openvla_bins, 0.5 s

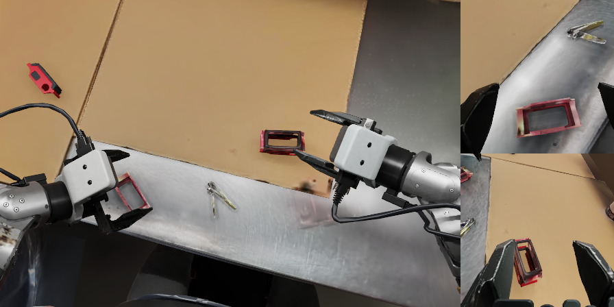R 103 -24 609, -75 -36 56, 38 -92 -8, 49. L -137 42 670, 71 -16 69, 42 88 -23, 81. Camera 721, 0 -23 -97

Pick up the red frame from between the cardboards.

131 128 120 151 91 143 155 119 135 128 129 125 118 253
